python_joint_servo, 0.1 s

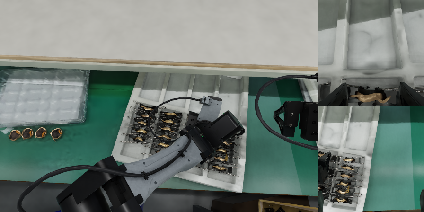R joints -13 76 99 -84 -5 -12, 270 -278 326, 48 -2 -87, -1 -100 1, 98. L joints -54 113 76 -18 -29 -33, 345 -113 93, 68 -13 -72, -20 -98 -2, 55. Camera 112 23 708, 40 2 -92, 5 -100 0
right.servo_j([-0.225, 1.327, 1.727, -1.474, -0.091, -0.202])
right.gripper.move(0.098)
left.servo_j([-0.945, 1.972, 1.324, -0.321, -0.500, -0.580])
left.gripper.move(0.055)

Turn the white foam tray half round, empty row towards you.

left.servo_j([-0.959, 2.093, 1.468, -0.306, -0.536, -0.586])
left.gripper.move(0.054)
